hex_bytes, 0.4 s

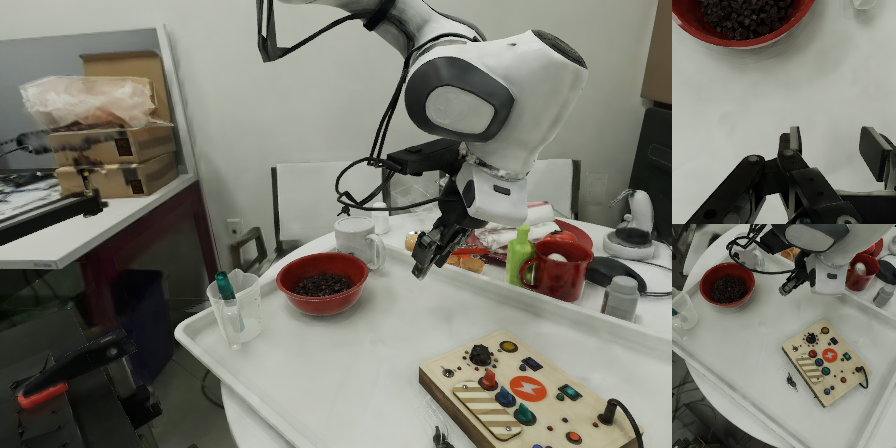R 122 321 565, -31 89 33, 74 1 67, 48. Camera 425, -3 39 92, 100 8 0

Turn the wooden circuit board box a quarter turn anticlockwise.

4345CD6338134447DB744
